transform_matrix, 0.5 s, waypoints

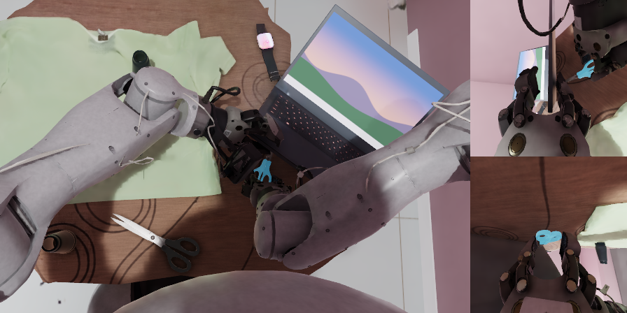R 244 -195 62, 46 -14 -88, 21 98 -5, 47. L 302 -200 172, -33 -89 -31, -44 44 -79, 33. Camera 177 21 831, 16 -21 -96, -19 -96 18
right matrix: -0.865 0.208 0.457 0.244 0.162 0.977 -0.138 -0.195 -0.476 -0.045 -0.879 0.062; gripper: 0.047
left matrix: -0.835 -0.436 -0.335 0.302 0.127 0.440 -0.889 -0.200 0.535 -0.785 -0.312 0.172; gripper: 0.033

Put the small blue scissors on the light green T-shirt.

right matrix: -0.857 0.515 -0.012 0.136 0.514 0.854 -0.075 -0.204 -0.029 -0.071 -0.997 0.127; gripper: 0.003
left gripper: 0.032
